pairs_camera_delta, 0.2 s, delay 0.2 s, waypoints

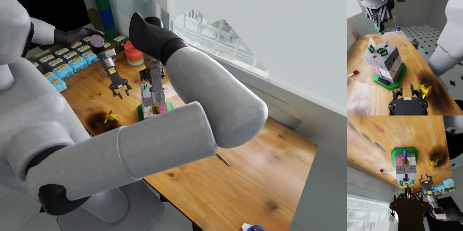R -84 -136 716, -13 27 96, -98 13 -16, 6. L -238 -101 880, 45 89 11, -81 45 -38, 29. Camera 735, 0 -62 -78

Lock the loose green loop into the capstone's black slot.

R: position x=+0 y=+13 z=+16 rotation rx=+0.2 ry=+0.7 rz=-1.4 grip=-6 | L: position x=+0 y=+0 z=+0 rotation rx=-0.1 ry=+0.1 rz=+0.0 grip=+1
